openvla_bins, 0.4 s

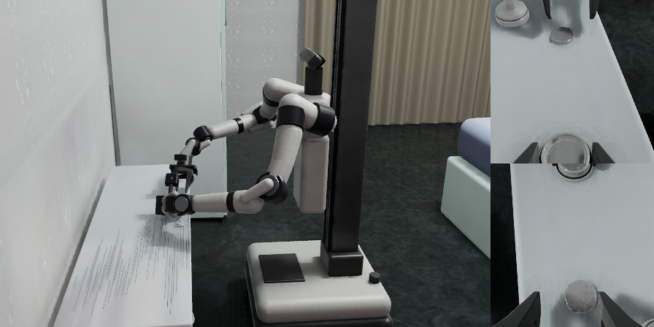R -239 98 2068, -4 88 -47, -100 -2 5, 31. L -249 152 1958, 5 11 99, 100 3 -5, 28. Base. Camera 826, 0 -94 -34

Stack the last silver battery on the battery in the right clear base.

124 138 127 128 128 127 93 128 128 128 128 128 128 67 128 128 128
